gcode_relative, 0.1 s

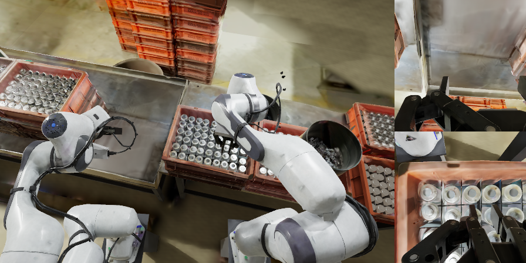R 309 -151 343, -39 5 -92, 16 99 -1, 24. L 347 352 388, 46 -1 -89, 1 100 -1, 88. Camera -84 -37 1192, 49 1 -87, 6 -100 1

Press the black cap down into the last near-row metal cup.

T1 G91 G1 X5.2 Y10.1 Z3.8 A-0.1 B-0.5 C0.0 S23.2
